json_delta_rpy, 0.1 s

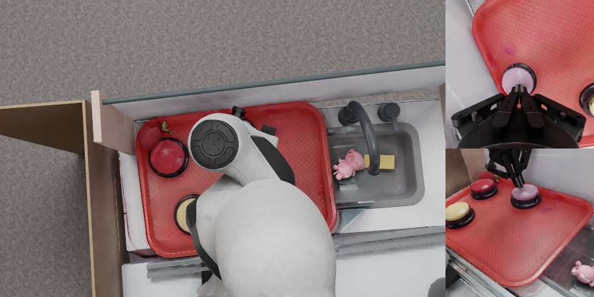R 317 6 130, 13 -10 -99, -93 34 -16, 1. Camera 208 23 1112, 9 1 -100, -4 -100 -1

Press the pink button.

{"arm": {"position": {"x": -1.4, "y": -0.8, "z": -1.6}, "rotation": {"roll": 0.1, "pitch": 0.2, "yaw": 0.5}, "grip": 0.00}}
